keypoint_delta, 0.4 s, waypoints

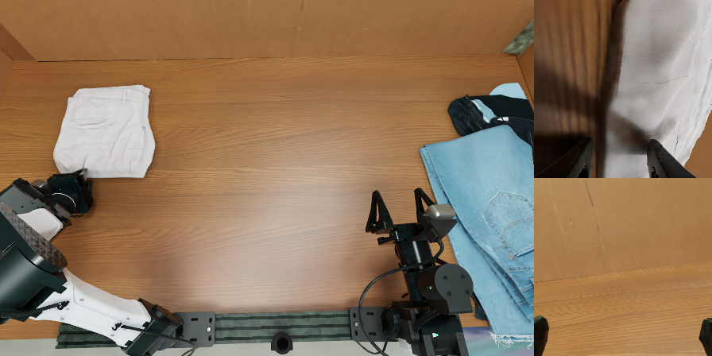R 258 596 189, -12 0 99, 97 20 12, 88. L -474 778 297, -2 61 79, -5 -79 61, 30. Camera 801, 0 94 35, 100 0 0

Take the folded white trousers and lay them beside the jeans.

R500500500 L498497514500502498498496504
